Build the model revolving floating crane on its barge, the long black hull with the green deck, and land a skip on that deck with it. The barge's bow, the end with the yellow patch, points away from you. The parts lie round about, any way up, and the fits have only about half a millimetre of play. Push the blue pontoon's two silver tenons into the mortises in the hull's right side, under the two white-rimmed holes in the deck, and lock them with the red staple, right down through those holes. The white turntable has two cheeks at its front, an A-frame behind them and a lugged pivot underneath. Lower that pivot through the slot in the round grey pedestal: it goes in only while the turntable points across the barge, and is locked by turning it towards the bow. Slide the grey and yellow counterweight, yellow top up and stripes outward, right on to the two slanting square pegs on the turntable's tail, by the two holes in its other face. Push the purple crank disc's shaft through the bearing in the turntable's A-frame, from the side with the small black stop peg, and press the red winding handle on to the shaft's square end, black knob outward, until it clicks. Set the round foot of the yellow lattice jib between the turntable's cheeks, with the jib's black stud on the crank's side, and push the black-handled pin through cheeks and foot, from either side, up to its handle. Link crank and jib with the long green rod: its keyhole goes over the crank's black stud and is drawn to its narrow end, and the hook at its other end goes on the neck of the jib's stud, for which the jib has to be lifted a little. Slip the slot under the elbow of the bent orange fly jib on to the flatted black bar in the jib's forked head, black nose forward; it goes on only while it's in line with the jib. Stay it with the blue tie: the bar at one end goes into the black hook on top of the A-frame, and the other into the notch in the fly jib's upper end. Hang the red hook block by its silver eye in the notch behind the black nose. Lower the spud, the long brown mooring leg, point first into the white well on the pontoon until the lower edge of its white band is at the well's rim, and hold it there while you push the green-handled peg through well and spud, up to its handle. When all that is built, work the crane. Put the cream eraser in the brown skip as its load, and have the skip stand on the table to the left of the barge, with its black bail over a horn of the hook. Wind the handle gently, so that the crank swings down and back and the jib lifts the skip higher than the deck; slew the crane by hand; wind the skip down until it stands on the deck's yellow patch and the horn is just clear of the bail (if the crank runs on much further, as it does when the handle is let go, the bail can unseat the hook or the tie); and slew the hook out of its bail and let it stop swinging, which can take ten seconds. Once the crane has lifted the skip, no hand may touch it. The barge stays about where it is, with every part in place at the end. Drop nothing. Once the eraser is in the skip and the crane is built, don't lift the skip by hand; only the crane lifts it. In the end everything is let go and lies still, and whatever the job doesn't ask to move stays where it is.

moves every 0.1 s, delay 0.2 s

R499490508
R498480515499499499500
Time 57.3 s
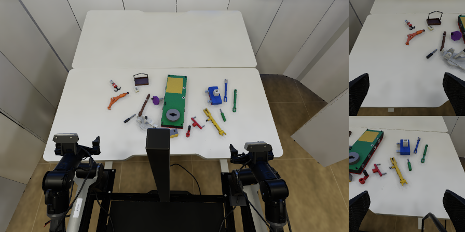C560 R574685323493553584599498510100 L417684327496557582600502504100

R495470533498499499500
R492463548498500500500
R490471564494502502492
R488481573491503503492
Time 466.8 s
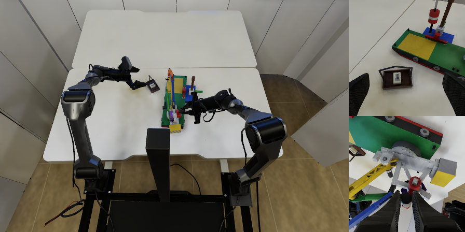C560 R515707373434572520510535407014 L462707425578552535541500409099

R504502492498495500500
R504503491498495499500
R505504490498494499500
R505505490498494499500
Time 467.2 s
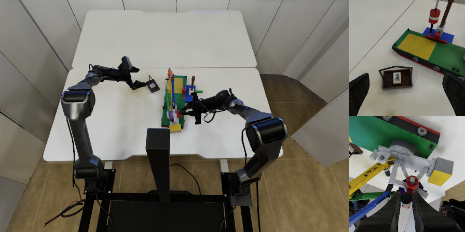C560 R516707372433572518512534407014 L462707425578552535541500409099

R506506490497494499500
R506508490497494499500
R506510490497493499500
R506512491497493499500
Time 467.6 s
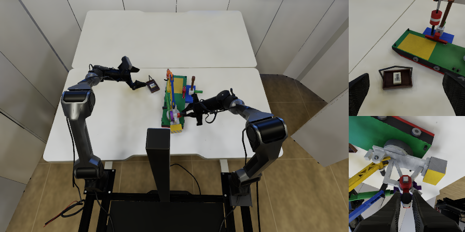C560 R517707369432572513517532407014 L462707425578552535541500409099

R506513491496494499500
R507515493496494498500
R507517494496494498500
R506518496497494498500
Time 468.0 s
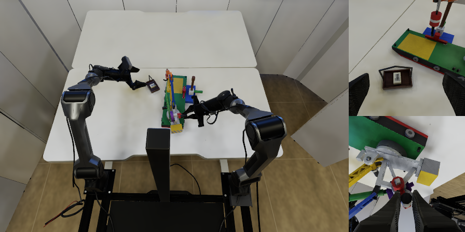C560 R517709368431572508521530407014 L462707425578552535541500409099

R505518499497495498500
R504517501497496498500
R503516504498496498500
R502513506498496498500
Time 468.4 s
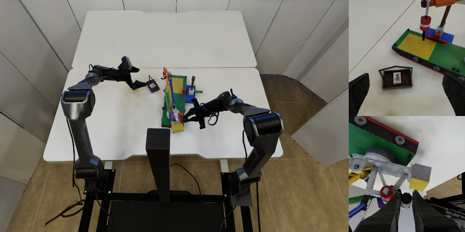C560 R519715366432574501526526407014 L462707425578552535541500409099

R501511507498495499500
R500509507498495499500
R499508507498496500500
R498506506497496500500
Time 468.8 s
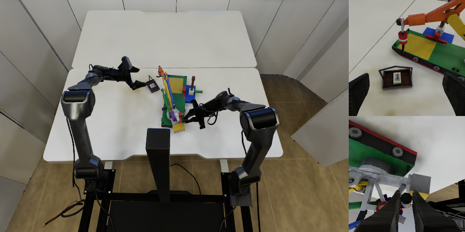C560 R519720368434575498529522407014 L462707425578552535541500409099

R497505506497496500500
R497504506497496499500
R497503506496497499500
R498501503497497500500
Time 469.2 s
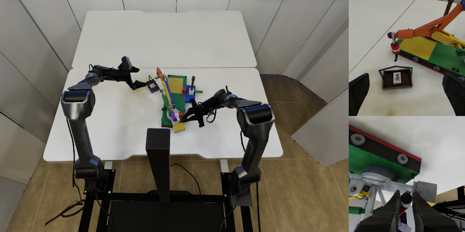C560 R519723371435576495532520407014 L462707425578552535541500409099

R498500503497498500500
R498500504497498500500
R498500504497498499500
R498500504497498499500
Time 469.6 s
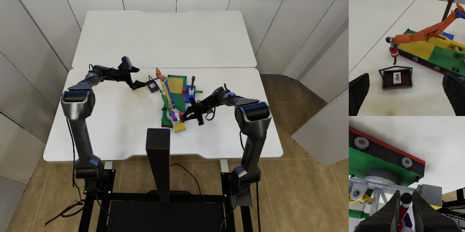C560 R518723373435576492533519408014 L462707425578552535541500409099

R498499503497499500500
R498499503
R498499502
R498499501
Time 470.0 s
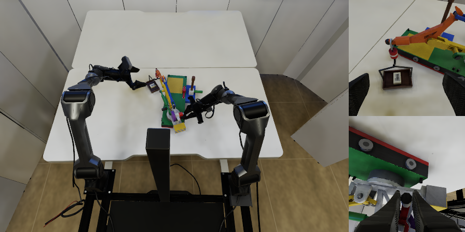C560 R518724375436576491534517407014 L462707425578552535541500409099

hold
hold
hold
hold
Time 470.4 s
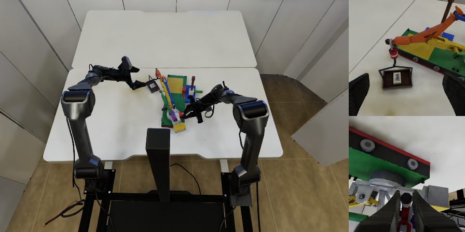C560 R517724375436576490533517407014 L462707425578552535541500409099

hold
hold
hold
hold
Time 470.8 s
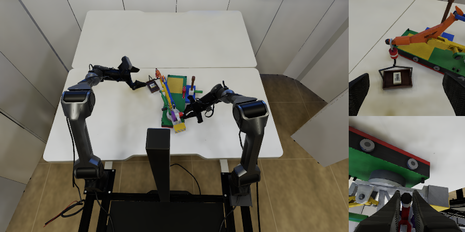C560 R517724375436576489534516407014 L462707425578552535541500409099

hold
R500500501
R500501501500499499500
R501501502500498499500
R502500503
R502500503501497500500
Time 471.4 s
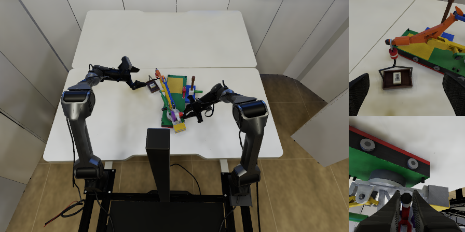C560 R517723376436576489535516408014 L462707425578552535541500409099

R502500503501496500500
R503500503501495500500
R503500503502495501500
R503501503502495501500
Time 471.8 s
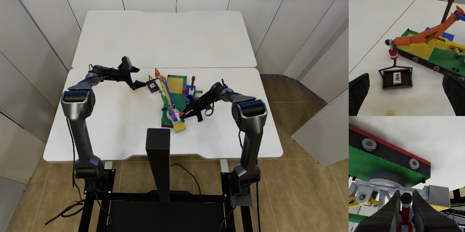C560 R517723376436576486538515409014 L462707425578552535541500409099

R503501503502495500500
R503500502501496500500
R503500502
R503500501
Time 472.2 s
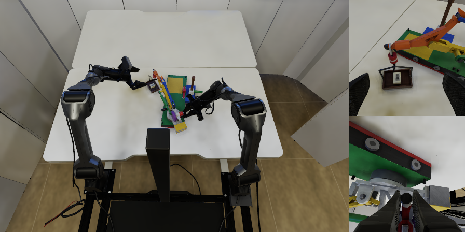C560 R517723377437576484542516411014 L462707425578552535541500409099

R503501501
R502501501
hold
hold
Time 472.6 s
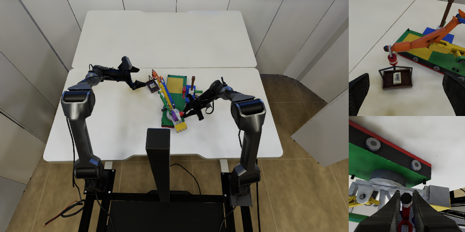C560 R518723377437576483543516411014 L462707425578552535541500409099

hold
hold
hold
hold
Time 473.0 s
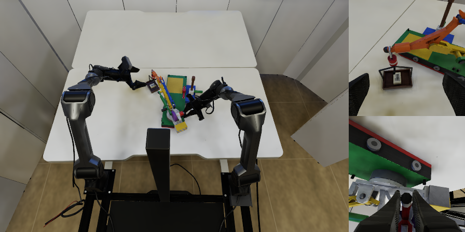C560 R518724377437576483544517412014 L462707425578552535541500409099

hold
R501501500501499500500
R502500499
R502500498
R503500497501499501500
R504500495
R504500493501500501500
R504498492502501501500
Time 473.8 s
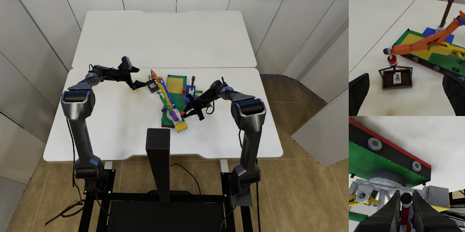C560 R518724377437576483545518413014 L462707425578552535541500409099

R505497492503501501500
R505496492503501501500
R505495492503501501500
R505494491503501501500
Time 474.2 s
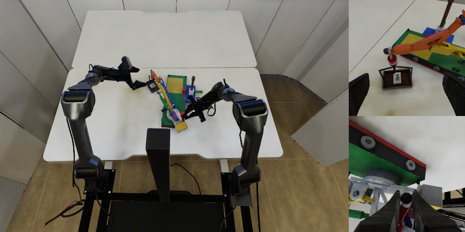C560 R519723375436575484545520413014 L462707425578552535541500409099

R504492491503502501500
R504491491503502501500
R504489491503501501500
R503488492503501502500
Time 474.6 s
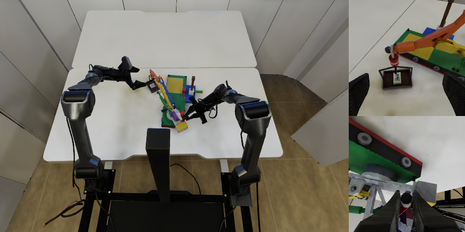C560 R521722372435575486544522413014 L462707425578552535541500409099

R503487493503501502500
R503486493503501502500
R502484493502501502500
R502482494502502502500
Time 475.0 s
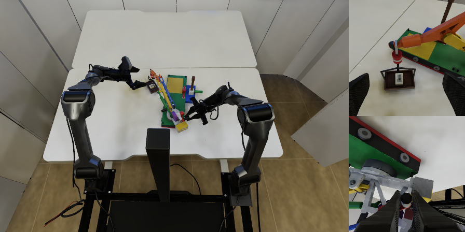C560 R521720371435575489544526414014 L462707425578552535541500409099

R501482496502502503500
R500481497502502503500
R498482498502502503500
R497482499502502503500
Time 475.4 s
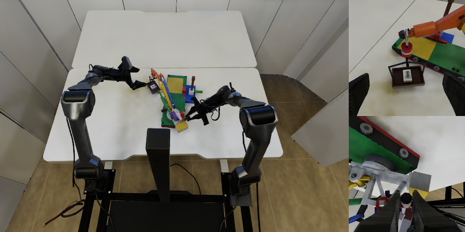C560 R522718370434575491543528414014 L462707425578552535541500409099

R496482500502502503500
R496482501502502503500
R496482501501502503500
R495483502501502503500
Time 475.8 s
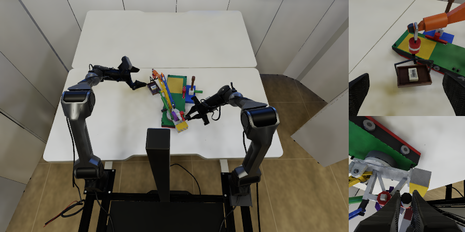C560 R522715369434575492543530415014 L462707425578552535541500409099

R495485502501502503500
R495486503502502503500
R496486503502502503500
R496487503501502502500
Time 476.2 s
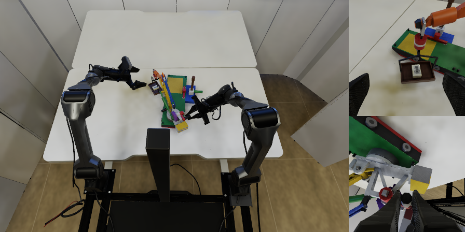C560 R522714369433574493543530415014 L462707425578552535541500409099

R496487503501503502500
R496487503501503503500
R497490503501502502500
R497493502
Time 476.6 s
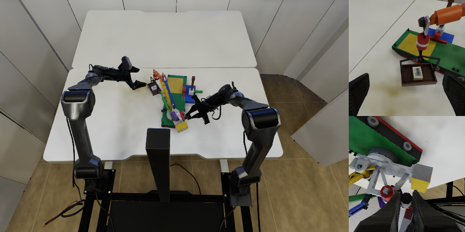C560 R522713370433574493543531415014 L462707425578552535541500409099

R498497502
hold
R500502500
R500503499
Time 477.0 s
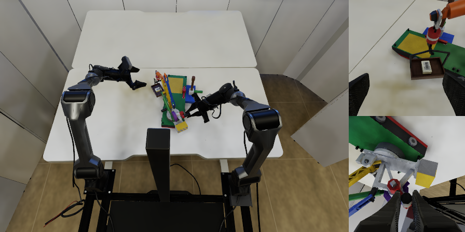C560 R521710370431573495540533415014 L462707425578552535541500409099

R500503499
R500503500
R500502500
R500502500
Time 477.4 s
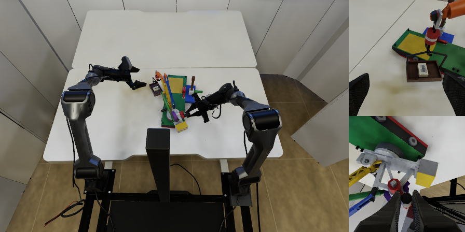C560 R521710370431573495540533415014 L462707425578552535541500409099

R500502499
R500502500
R500502500
hold
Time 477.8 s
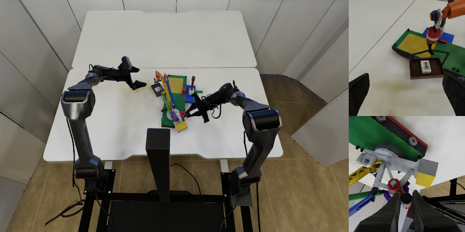C560 R521710370431573495540533415014 L462707425578552535541500409099

hold
hold
hold
hold
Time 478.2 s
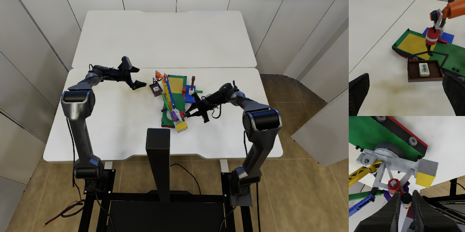C560 R521710370431573495540533415014 L462707425578552535541500409099

hold
hold
hold
hold
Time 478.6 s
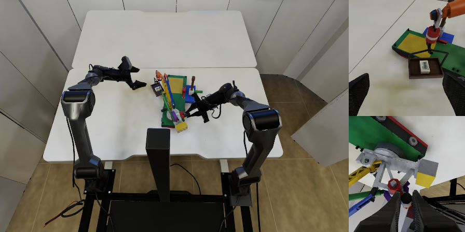C560 R521710370432573495541533415014 L462707425578552535541500409099

hold
hold
hold
hold
hold
